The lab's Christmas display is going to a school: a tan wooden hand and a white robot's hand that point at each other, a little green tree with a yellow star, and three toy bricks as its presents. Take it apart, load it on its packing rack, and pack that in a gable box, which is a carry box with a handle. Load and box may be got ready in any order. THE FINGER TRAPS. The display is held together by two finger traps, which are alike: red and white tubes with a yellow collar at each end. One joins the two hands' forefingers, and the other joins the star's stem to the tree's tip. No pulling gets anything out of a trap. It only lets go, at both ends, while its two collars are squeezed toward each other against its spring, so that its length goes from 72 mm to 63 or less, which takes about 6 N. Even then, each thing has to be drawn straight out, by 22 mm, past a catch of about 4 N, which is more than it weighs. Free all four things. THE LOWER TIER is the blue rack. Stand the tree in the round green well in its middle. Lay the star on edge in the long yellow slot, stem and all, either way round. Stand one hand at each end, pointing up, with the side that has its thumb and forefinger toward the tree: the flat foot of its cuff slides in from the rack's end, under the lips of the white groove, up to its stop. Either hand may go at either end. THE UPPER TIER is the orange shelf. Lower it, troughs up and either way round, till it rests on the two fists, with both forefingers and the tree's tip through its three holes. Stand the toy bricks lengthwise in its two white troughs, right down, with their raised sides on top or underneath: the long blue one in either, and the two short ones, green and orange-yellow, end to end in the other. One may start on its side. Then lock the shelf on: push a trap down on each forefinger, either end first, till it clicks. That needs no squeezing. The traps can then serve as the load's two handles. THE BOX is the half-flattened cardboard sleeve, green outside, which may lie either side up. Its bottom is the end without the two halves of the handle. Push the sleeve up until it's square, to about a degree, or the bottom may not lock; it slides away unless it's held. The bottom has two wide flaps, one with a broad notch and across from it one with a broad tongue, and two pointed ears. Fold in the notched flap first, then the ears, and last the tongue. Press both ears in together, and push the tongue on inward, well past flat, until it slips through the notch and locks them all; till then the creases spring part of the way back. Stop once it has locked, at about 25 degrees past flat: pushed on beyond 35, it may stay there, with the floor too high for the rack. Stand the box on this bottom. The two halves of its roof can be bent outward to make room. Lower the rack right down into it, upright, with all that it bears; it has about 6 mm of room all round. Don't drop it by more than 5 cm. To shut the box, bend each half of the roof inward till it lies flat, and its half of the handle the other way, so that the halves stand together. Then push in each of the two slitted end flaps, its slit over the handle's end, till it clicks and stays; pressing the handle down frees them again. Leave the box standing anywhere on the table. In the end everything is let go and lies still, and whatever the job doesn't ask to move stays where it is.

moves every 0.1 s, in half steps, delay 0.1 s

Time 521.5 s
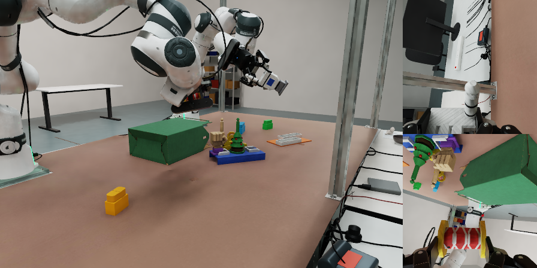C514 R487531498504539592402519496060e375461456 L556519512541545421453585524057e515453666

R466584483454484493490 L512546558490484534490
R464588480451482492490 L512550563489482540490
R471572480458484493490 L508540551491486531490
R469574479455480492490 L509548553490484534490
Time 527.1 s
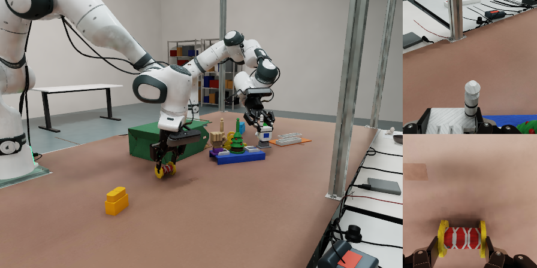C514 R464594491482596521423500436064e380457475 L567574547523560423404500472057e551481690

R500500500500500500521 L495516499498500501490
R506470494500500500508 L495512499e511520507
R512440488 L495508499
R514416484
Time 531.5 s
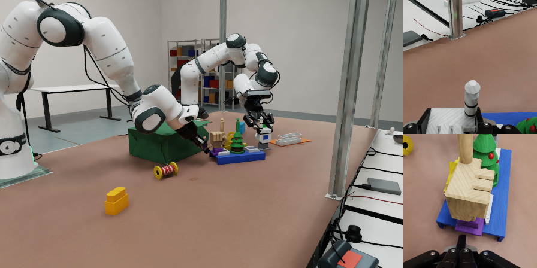C514 R504593533557575534549502413000e394473480 L566576547523560423404500471057e553485693

R506496491
R505496492
R505498492
R504498491
R502498492
R503498493
R503498493
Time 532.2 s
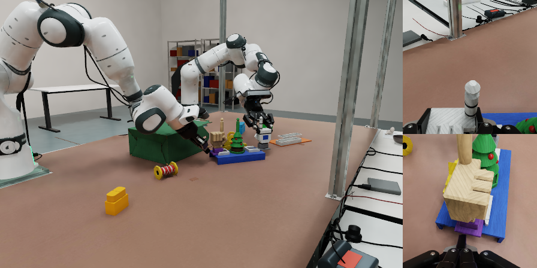C514 R504593533557574534549502413000e394474480 L566576547522560423404499472057e554485693

R503498493
R505498492
R504498491
R503498493
R503498493
R501498495
R501498495
R501498495
R501498495
R501498495
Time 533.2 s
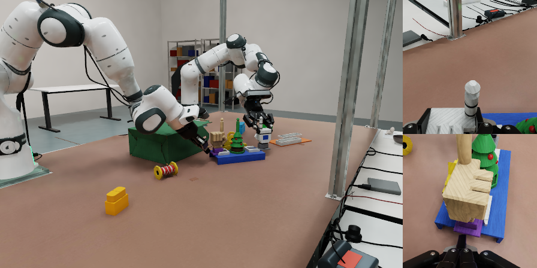C514 R505593533558574534550501413000e394474480 L566576547522560423404499472057e554485693

R502498496
hold
hold
hold
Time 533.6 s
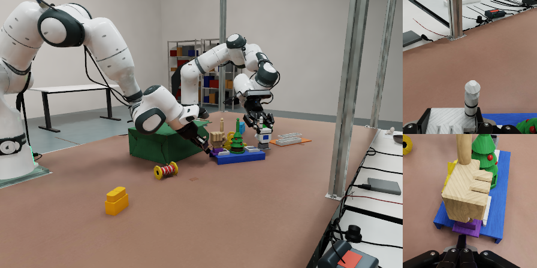C514 R505593532558574533550500413000e394474480 L566576547522560423404499471057e554485693

L495504499
L491508496501502502490
R504498500 L482508494
R507498500 L474506492
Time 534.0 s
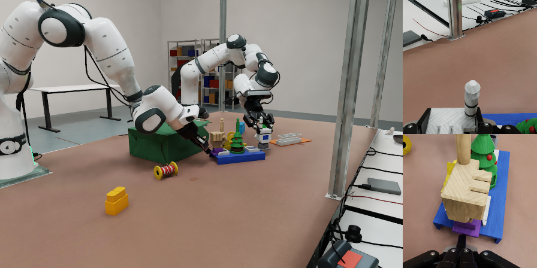C514 R505593532558574533550500413000e394474481 L566576547522560423404499472057e554486693

R513498502 L466506490
R514500503 L460506489
R516502504 L459506490
R516506504 L454506490
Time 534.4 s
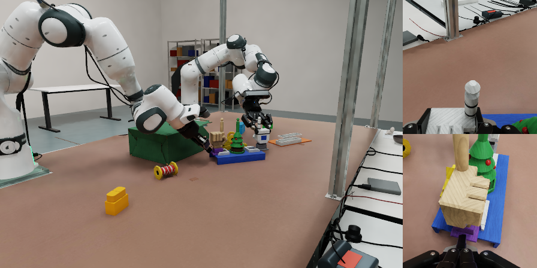C514 R506592533559573533549499413000e394474481 L563576545521560423404498472057e554486692

R516508504 L455504492
R515510502 L458504493
R511510503 L466504498
R511510503 L471504499
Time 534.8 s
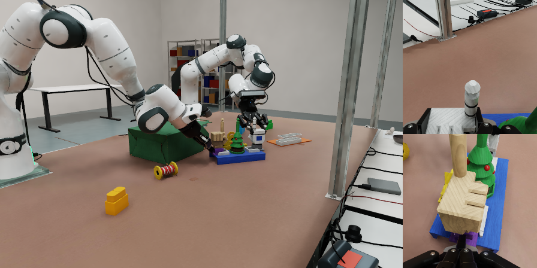C514 R509591533560573533549499413000e395475481 L558576543521560423404499473057e554486691

R511510503 L474504500
R511510503 L476504498
R509510504 L478504499
R511510503 L481504500
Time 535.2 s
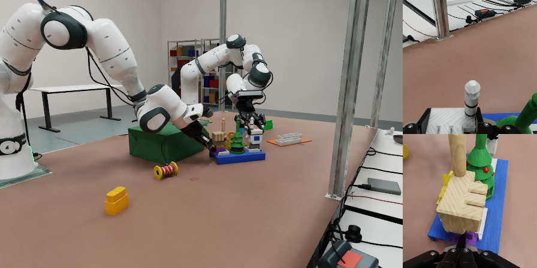C514 R510591533560573533549499413000e395475482 L555576543521560423404499474057e554486690

R514510503 L487504501
R511510503 L489504502
R511508503 L488504503
R508508502 L488504503
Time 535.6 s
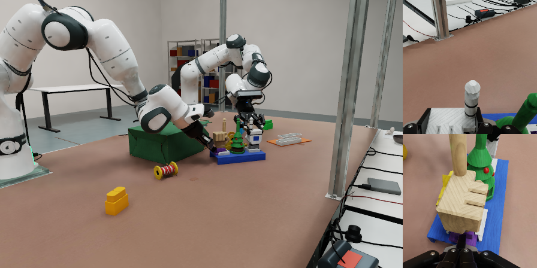C514 R511592534559573533549499413000e396476482 L555576543521560423404500473057e553486690

R508508502 L488504503
R508508502 L488504503
R508508502 L488504503
R508508502 L488502503
R508506502 L486502504
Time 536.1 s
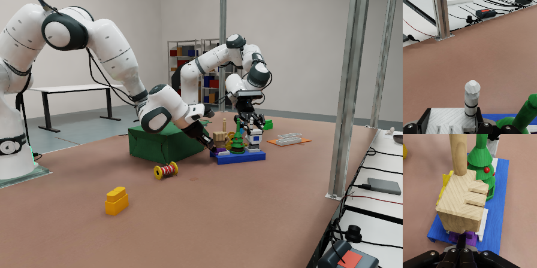C514 R511592534559574533549499413000e396476482 L555577543521560423404499472057e553486690

R508506502 L485502502
R508504502 L486502504
R508504502 L486502504
R508502502 L486502504
